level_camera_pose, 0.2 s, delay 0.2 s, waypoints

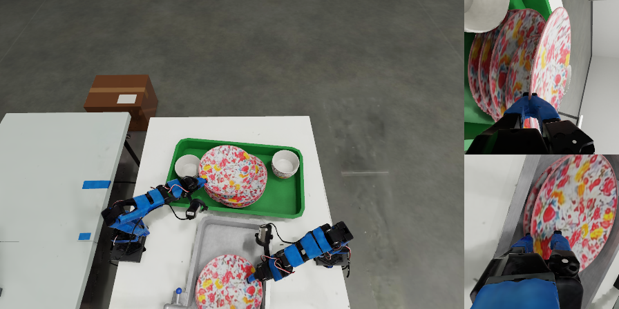R 67 870 89, -42 89 -16, -86 -45 -25, 30. L -104 798 391, 73 44 52, 35 -90 27, 2. Camera 934, -1 85 53, 100 1 0
R517717272458589484414455475030 L474699348573544552535410527002

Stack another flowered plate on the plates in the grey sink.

R522712274451585480418448476030 L475696348574542553534409526000
